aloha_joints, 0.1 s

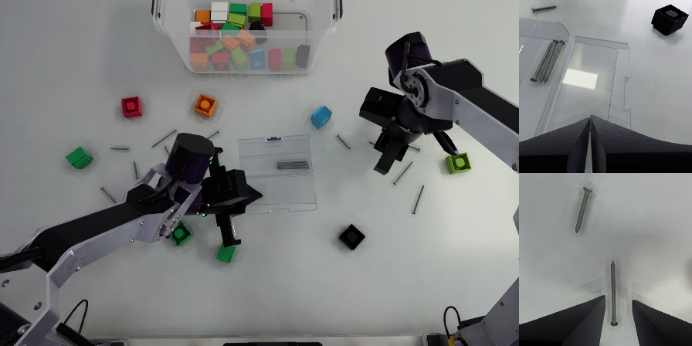R joints 12 114 72 -46 0 -47, 349 -222 25, 2 0 -100, 86 -52 1, 20. L joints -32 106 40 9 30 39, 262 22 14, 14 -68 -72, -98 -18 -2, 0. Camera 119 6 751, 24 1 -97, -3 -100 -2
[-0.553, 1.849, 0.700, 0.163, 0.516, 0.674, 0.00, 0.204, 1.993, 1.264, -0.810, -0.003, -0.827, 0.23]

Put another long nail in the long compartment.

[-0.553, 1.854, 0.693, 0.150, 0.504, 0.670, 0.00, 0.209, 2.022, 1.249, -0.780, -0.003, -0.833, 0.24]
